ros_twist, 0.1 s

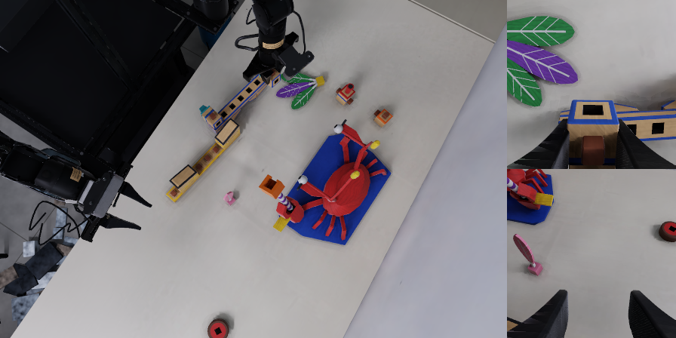R 222 -268 220, 77 11 -63, 15 -99 2, 42. L 257 186 119, 11 -9 -99, -23 -97 6, 31. Camera 453 -195 964, -12 18 -98, 84 55 0

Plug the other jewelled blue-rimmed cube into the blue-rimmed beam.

right_twist: {linear: {x: -0.005, y: 0.000, z: 0.000}, angular: {x: -0.04, y: 0.01, z: -0.01}}
right_gripper: {position: 0.043}
left_twist: {linear: {x: -0.062, y: 0.010, z: 0.011}, angular: {x: 0.10, y: 0.19, z: 0.08}}
left_gripper: {position: 0.000}
